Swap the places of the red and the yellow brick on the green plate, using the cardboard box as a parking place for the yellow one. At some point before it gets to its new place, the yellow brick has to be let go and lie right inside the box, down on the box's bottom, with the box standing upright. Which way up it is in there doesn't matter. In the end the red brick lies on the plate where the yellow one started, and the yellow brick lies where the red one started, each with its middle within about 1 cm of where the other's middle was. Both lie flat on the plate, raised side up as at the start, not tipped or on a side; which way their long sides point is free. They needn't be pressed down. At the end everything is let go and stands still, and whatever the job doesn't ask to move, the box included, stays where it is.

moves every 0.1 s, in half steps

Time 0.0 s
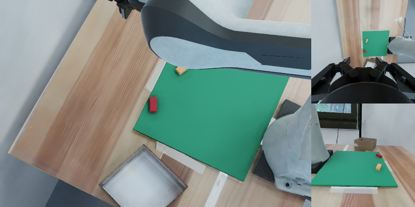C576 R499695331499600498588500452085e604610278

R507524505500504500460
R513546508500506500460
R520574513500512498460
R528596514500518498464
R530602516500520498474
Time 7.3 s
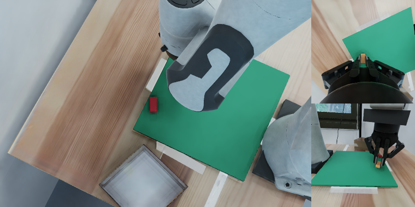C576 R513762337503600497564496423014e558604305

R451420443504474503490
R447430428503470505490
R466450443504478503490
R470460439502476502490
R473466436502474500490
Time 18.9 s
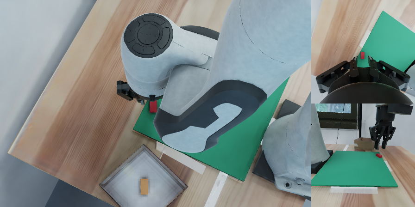C576 R498757318501600500600499503035e560603297

R500538498
R498538500
R498534500498506498500
R496530501500506498500
R492522501500506500500
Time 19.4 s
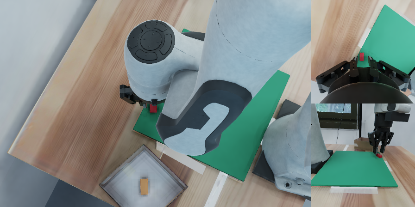C576 R499763318501600500600499503035e553604300

R490520503
R490520503
R492518503
R492514503
R491510505
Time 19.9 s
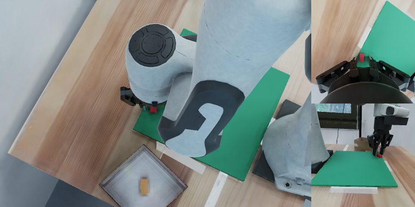C576 R499765318501600500600499502035e549606302

R491506505
R491504505
R491504505
R491502505
R494502503
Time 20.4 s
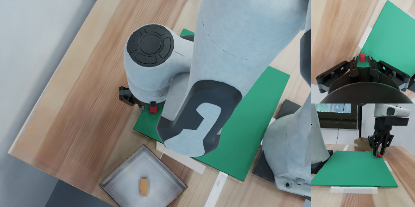C576 R498766318501600500600499501035e548606302

R495502503
hold
hold
hold
hold
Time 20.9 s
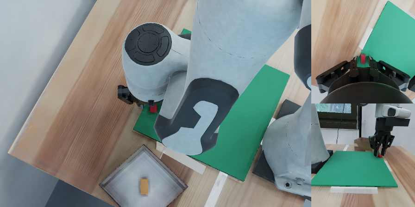C576 R498766318501600500600499500035e547606303

hold
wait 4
R502498498500500498465
R502498498500500498465
R502498498500500498469
R500498500500500500479
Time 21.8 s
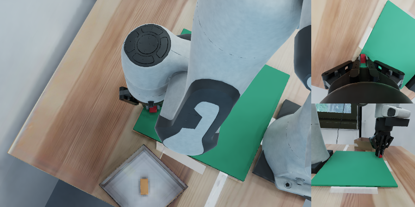C576 R498766318502600500600498501014e548606302

R500498500500500500486
R500498500500500500486
R500490500500500500486
R500482500
R505464509500504500490
R510446516500506502490
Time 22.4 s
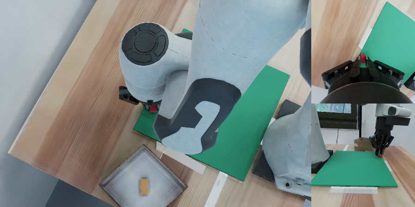C576 R498765318503600500600497500014e550606302

R525442538500518502490
R540446558499528504490
R545460557499528504490
R559476559499534504490
R565488557500536502490
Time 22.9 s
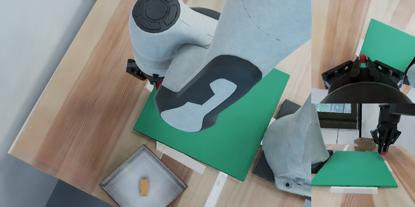C576 R503758329503600499599497485014e560603300

R565496553500536502490
R558510546500528502490
R548518535500520502490
R537524525502514502490
R528526520501508504490
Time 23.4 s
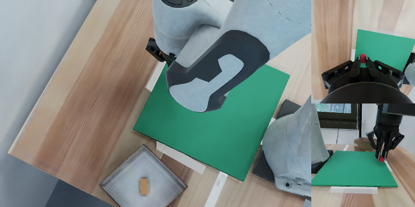C576 R512759336503600498595496469014e563603302

R524528519504506503490
R520526517
R514528514
R509528509
R507530507
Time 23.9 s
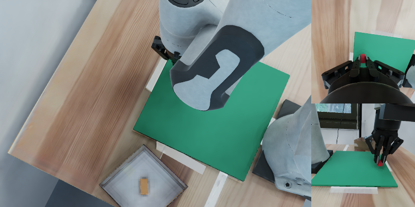C576 R514762338503600498594496467014e559604305

R505530505
R505524507
R503518506
R501514506
R499510508
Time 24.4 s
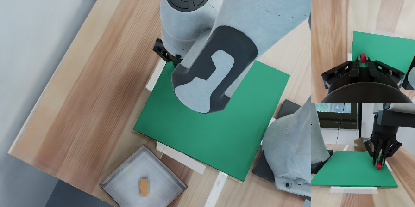C576 R515765337503600498594496467014e556605307

R499508508
R501508506
R501506504
R502504500
hold
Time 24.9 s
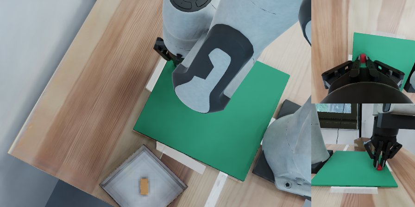C576 R515766339502600499594498466014e554605308

hold
hold
hold
hold
hold
R500498500500500502521
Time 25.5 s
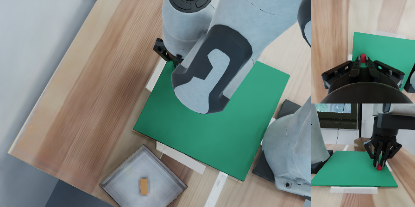C576 R515766338502600499594498467014e554605308

R500498500500500502521
R500498500500500502520
R502498498500500500511
R502492498
R502486498
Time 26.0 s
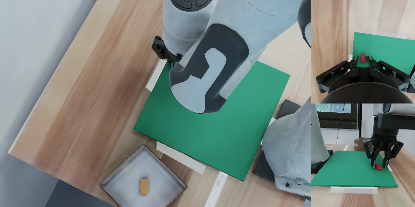C576 R515766339501600499594498467035e554605307

R500472498
R499458496
R490442483498498498500
R480430471499498496500
R466430451498494498500
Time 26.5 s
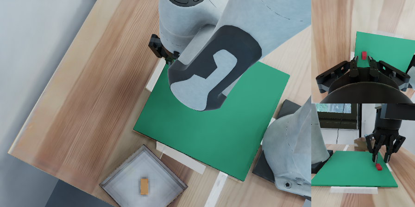C576 R513760337502600498595498469035e561603303

R454434435500492500500
R458450438502492500500
R460460428502492498500
R462466422500490498500
R463468416498490498500
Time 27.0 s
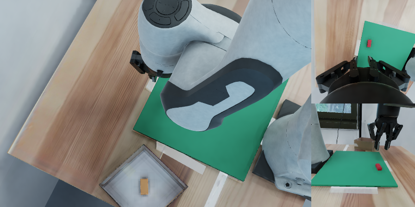C576 R504753326501600500597499477035e569602295

R462468410498488498500
R463468406498488498500
R461468404498488498500
R473474430498492498500
R478476428500492498500
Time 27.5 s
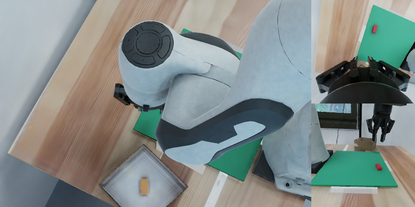C576 R497749311500600500599500487035e572602292

R480480423498492498500
R478480408499490496500
R482482397499488496500
R485484393501488496500
R488486393500488498500
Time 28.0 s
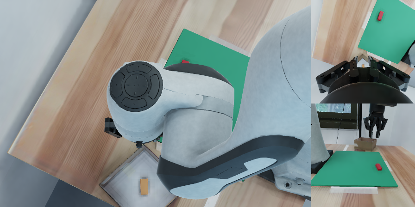C576 R493748295500600501600500496035e573602289

R494494398501490496500
R500500409499494496500
R503504422499496496500
R503506434
R500508443499500496500
